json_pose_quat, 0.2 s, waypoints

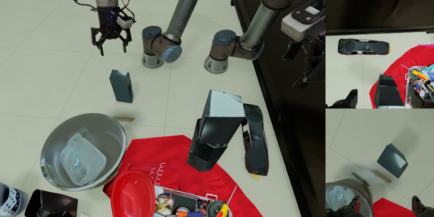R 369 -299 322, 30 0 -96, -53 83 -16, 88. L 618 229 501, 0 0 -100, 100 -3 0, 88. Camera 957 -23 781, -59 -7 -80, -12 99 0
{"right": {"position": [0.369, -0.299, 0.322], "rotation": [0.143, -0.289, 0.946, -0.043], "gripper": 0.088}, "left": {"position": [0.618, 0.229, 0.501], "rotation": [0.000, 0.718, 0.697, 0.002], "gripper": 0.088}}

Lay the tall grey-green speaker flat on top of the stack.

{"right": {"position": [0.358, -0.309, 0.260], "rotation": [0.075, -0.472, 0.878, -0.036]}, "left": {"position": [0.617, 0.229, 0.501], "rotation": [0.001, 0.718, 0.696, 0.003]}}
